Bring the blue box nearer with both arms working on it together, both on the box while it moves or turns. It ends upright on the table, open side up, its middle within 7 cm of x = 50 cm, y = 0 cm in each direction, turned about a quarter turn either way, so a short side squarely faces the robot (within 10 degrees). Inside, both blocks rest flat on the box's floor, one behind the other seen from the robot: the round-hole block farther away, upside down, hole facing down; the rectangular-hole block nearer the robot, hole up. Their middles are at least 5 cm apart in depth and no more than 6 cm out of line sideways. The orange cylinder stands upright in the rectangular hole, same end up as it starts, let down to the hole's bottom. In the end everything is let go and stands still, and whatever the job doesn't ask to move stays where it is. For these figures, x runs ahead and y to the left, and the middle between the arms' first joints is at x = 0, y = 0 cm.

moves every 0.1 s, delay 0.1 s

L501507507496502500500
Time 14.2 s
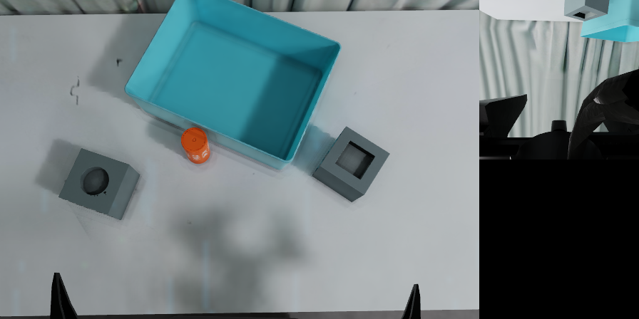C574 R563625247506509599400505505097 L431625250496504600400506496096

L502514514492504501500
L505525529485510502500
L507532541480514504500
L509536549479517506500
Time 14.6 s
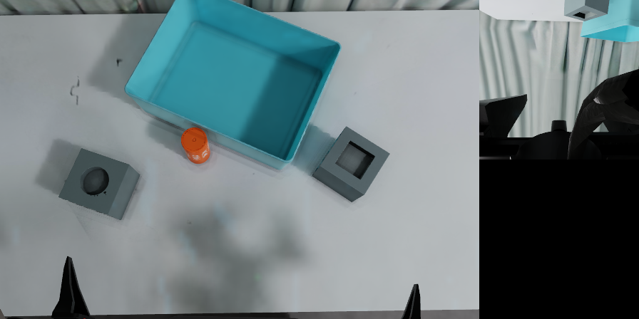C574 R563625247506509599400505505097 L431638259504529596400506502096

L510538552479518507500
L509542551477517509500
L508546549476517510500
L507545536479514509500
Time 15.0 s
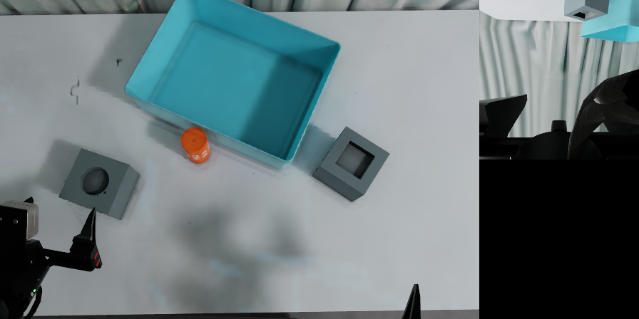C574 R563625247506509599400505505097 L432653280518558579402502521096

L507541524483511507500
L506527511490507504500
L503516503495503502500
L501507500
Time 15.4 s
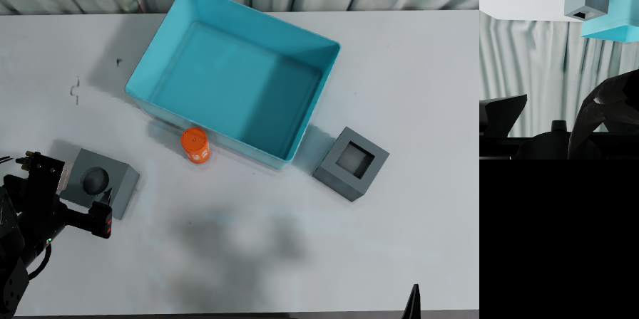C574 R563625247506509599400505505097 L433664287521570568404500530096

L501504500
L502503500
L502503499
L502503499
L502503499
L501503499
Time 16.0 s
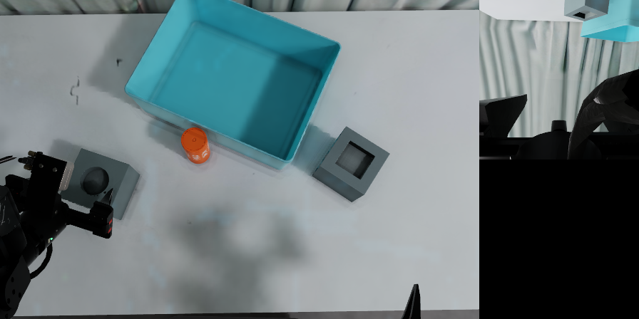C574 R563625247506509599400505505097 L434664287521571567405500530096

hold
hold
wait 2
L502502501501502500500
L504505501
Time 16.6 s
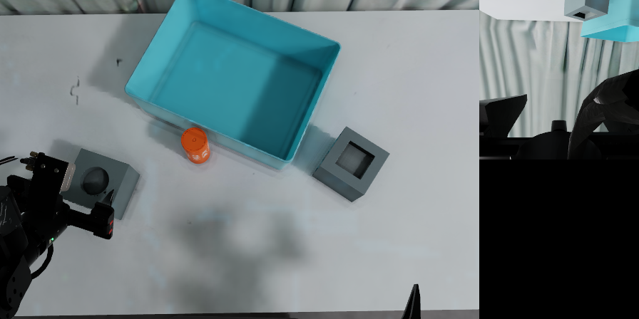C574 R563625247506509599400505505097 L434665287522571567405500531096

L504507501
L502507501501502500500
L501505501
L500505500
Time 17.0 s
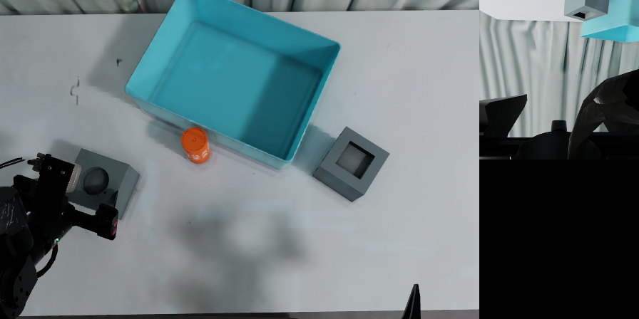C574 R563625247506509599400505505097 L435668287523571567405500533096

L500506500
L500507500
L500506501
L500507501
